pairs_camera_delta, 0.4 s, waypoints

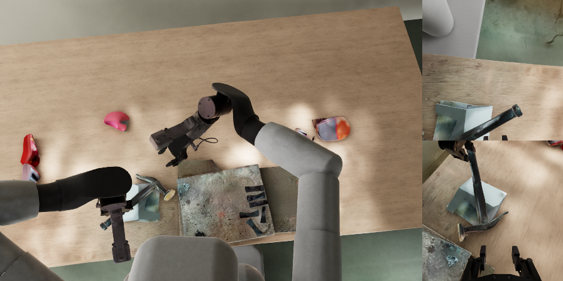R -135 49 1171, -58 55 60, -54 -81 23, 39. L -272 209 1122, -17 38 91, -96 16 -25, 21. Camera 1239, -2 -35 -94

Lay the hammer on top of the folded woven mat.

R: position x=+8 y=-14 z=-5 rotation rx=+0.2 ry=+0.3 rz=+1.1 grip=+1 | L: position x=-87 y=+3 z=-17 rotation rx=+1.6 ry=+2.6 rz=-8.5 grip=+1
